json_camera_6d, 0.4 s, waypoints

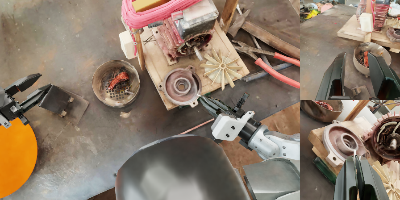R 129 -1 583, -71 -56 43, 41 -82 -39, 1. L -225 -36 515, 70 -61 37, 70 69 -20, 28. Camera 670, 0 -19 -98
{"right": {"position": [0.129, -0.001, 0.583], "rotation": [-0.573, 0.105, -0.813, 0.407, -0.825, -0.392], "gripper": 0.001}, "left": {"position": [-0.225, -0.036, 0.515], "rotation": [0.133, -0.403, -0.906, 0.698, 0.686, -0.203], "gripper": 0.028}}

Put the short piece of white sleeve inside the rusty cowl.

{"right": {"position": [0.107, -0.009, 0.577], "rotation": [-0.570, 0.286, -0.770, 0.231, -0.844, -0.484], "gripper": 0.000}, "left": {"position": [-0.226, -0.036, 0.515], "rotation": [0.132, -0.404, -0.905, 0.700, 0.684, -0.203], "gripper": 0.028}}
